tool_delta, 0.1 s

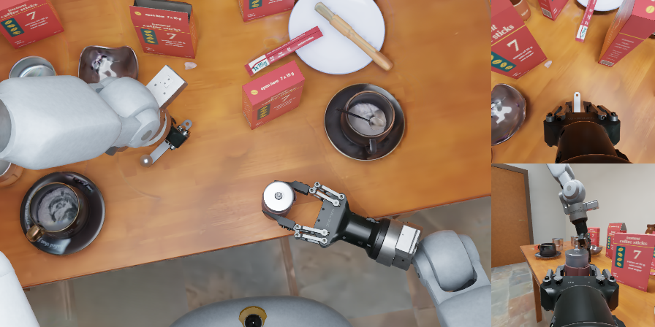R 47 1187 201, -92 11 38, 38 0 92, 52. L -118 1253 338, 18 96 19, 72 0 -69, 27. Camera 1273, 0 98 21, 100 0 0

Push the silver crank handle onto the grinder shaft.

R500500500500500500459 L499499506500500501499
